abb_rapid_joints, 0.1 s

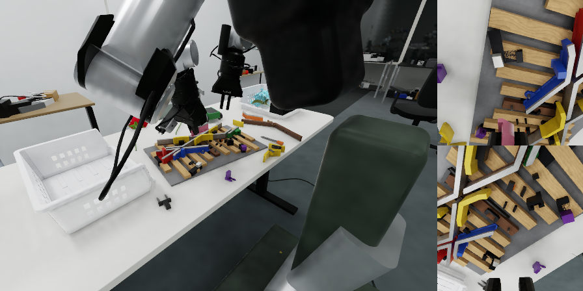R joints -54 -49 57 -120 -56 78 41, 250 -64 194, 0 24 -97, -81 -57 -14, 17. L joints -22 41 -33 -127 39 87 -60, 215 120 164, 2 -24 -97, 100 9 0, 9. Camera -295 509 447, 62 -62 -48, -70 -71 0
T_ROB_R: MoveAbsJ [-54.4,-48.6,56.6,-120.2,-55.7,78.2,41.3], vmax, fine, tool0;
T_ROB_R: g_MoveTo 16.5;
T_ROB_L: MoveAbsJ [-22.0,40.5,-32.7,-126.7,39.0,87.5,-59.8], vmax, fine, tool0;
T_ROB_L: g_MoveTo 9.0;

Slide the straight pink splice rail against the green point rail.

T_ROB_R: MoveAbsJ [-53.8,-47.6,55.9,-120.5,-55.1,78.8,45.3], vmax, fine, tool0;
T_ROB_R: g_MoveTo 16.2;
T_ROB_L: MoveAbsJ [-23.8,38.8,-33.9,-125.7,38.4,88.3,-60.1], vmax, fine, tool0;
T_ROB_L: g_MoveTo 0.0;
